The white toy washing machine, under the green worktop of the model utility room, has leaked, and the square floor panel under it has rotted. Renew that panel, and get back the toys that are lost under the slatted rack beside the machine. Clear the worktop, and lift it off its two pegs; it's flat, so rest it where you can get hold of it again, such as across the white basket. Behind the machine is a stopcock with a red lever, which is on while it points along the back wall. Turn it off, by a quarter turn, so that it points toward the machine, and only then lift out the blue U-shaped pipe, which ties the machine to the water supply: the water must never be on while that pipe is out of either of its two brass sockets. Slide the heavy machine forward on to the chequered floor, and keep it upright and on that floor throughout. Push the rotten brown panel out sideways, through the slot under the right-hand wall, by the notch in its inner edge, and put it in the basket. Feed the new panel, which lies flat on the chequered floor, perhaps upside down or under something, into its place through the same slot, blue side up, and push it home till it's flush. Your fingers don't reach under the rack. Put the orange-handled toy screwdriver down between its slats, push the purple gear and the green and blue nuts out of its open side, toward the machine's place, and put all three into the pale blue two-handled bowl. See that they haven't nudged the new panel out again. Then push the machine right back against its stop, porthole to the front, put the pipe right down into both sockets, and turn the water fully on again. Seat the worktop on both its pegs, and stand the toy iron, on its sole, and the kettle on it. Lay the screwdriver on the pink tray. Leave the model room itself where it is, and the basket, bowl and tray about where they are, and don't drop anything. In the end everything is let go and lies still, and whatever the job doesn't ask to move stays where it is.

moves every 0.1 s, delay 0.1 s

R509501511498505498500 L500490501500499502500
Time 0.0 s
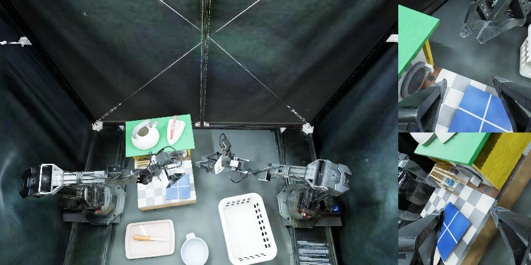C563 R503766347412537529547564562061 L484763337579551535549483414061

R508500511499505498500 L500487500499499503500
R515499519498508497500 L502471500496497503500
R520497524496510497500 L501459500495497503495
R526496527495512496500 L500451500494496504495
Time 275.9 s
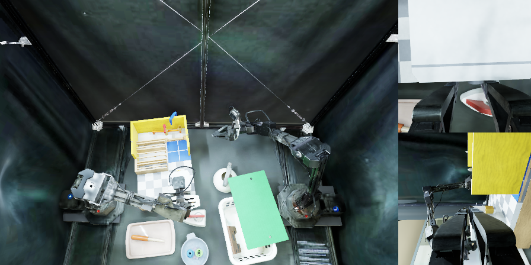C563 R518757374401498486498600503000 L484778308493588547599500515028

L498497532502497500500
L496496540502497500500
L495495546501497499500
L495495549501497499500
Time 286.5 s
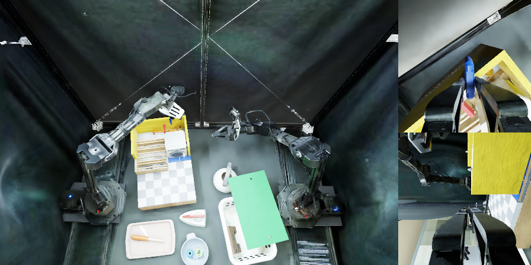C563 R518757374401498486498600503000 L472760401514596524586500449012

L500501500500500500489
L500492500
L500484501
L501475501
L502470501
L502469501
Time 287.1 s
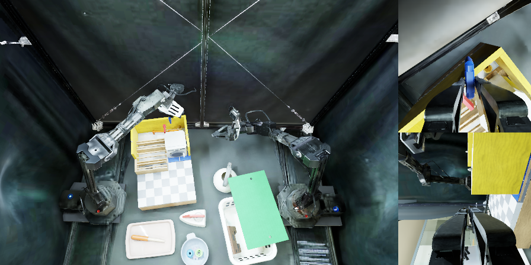C563 R518757374401498486498600503000 L471754400514596524586500449012

L502468501
L503481502
L503495502
L504502502
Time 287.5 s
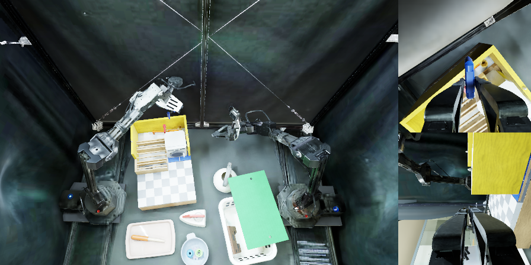C563 R518757374401498486498600503000 L471744400515596525587500450012

L503504502
L503504502
L503504502
L502503502
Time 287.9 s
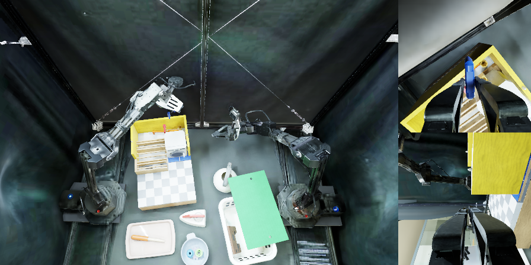C563 R518757374401498486498600503000 L471744400514596524586500450012

L501501501
hold
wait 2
L504501490
L509499478
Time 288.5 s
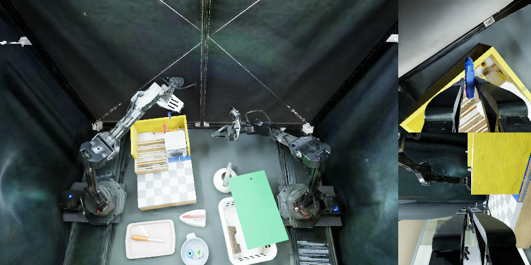C563 R518757374401498486498600503000 L472745401514596524586500449012

L512504468500501500490
L512504465
L506501477
L500509489
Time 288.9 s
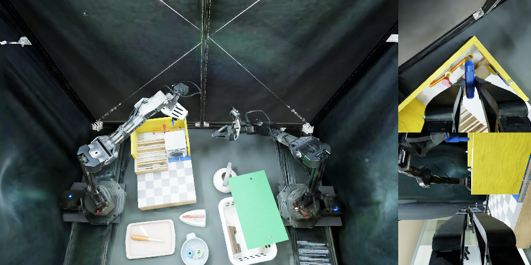C563 R518757374401498486498600503000 L477747391515596523585500447012

L496515496
L495518498
L495513499500499499490
L496509499
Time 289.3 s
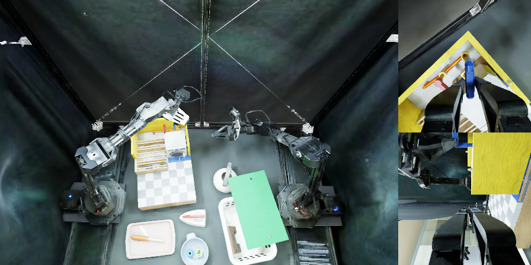C563 R518757374401498486498600503000 L478753389515596523585500447012

L495508500
L495508500
L495506500
L494505500
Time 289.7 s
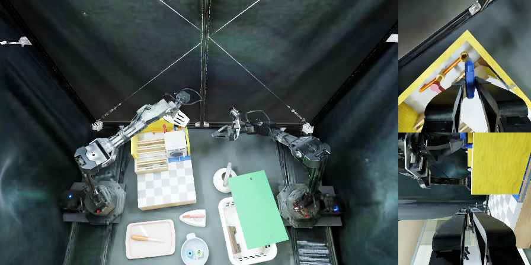C563 R518757374401498486498600503000 L478757389515596523584499446012

L495505500
L495506500
L495503500
L495500500
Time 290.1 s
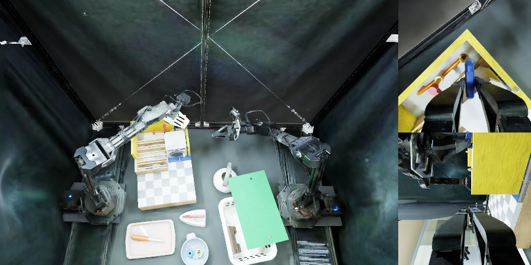C563 R518757374401498486498600503000 L478760389515596523584499446012

L495497500
L495497500
L495497500
L495497500
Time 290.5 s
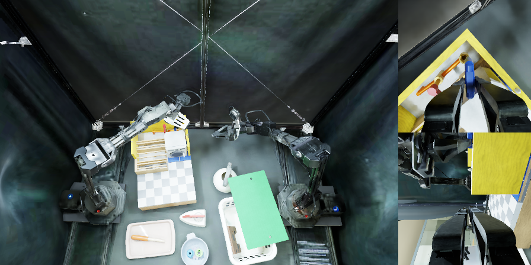C563 R518757374401498486498600503000 L478760389515596523584499446012

L495497500
L496498501
hold
hold
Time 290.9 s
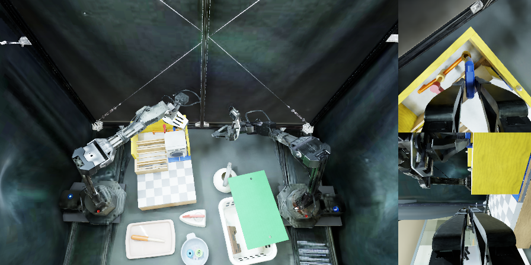C563 R518757374401498486498600503000 L477759389516596523585499448012

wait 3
L500503500
R500501498 L499506502
L500506501
L499508502
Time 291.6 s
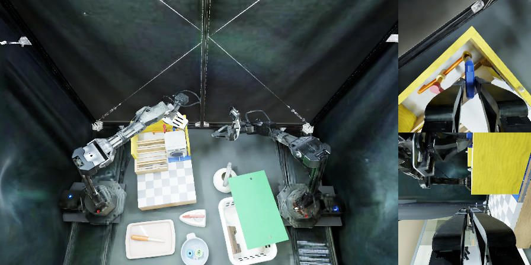C563 R518757374401498486498600503000 L476760389515596523585499448012

L499508501
L500507501
L500507501
L500508500
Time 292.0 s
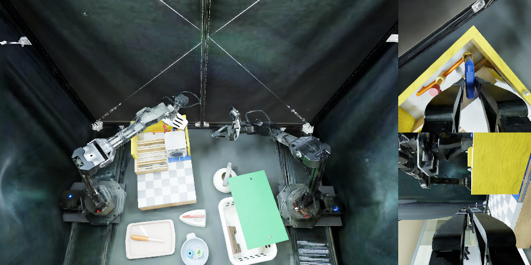C563 R518757374401498486498600503000 L476762389515596523585499448012

L500508500
L500508500
L501509501
L499509501
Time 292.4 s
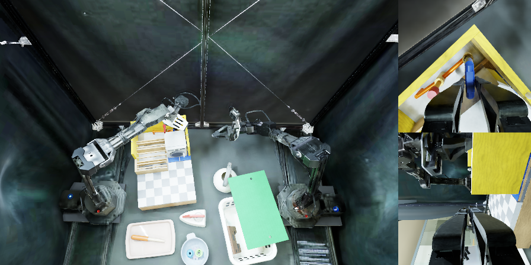C563 R518757374401498486498600502000 L476765389516596523585499448012

L500506500
L500504500
L500503501
L500503500
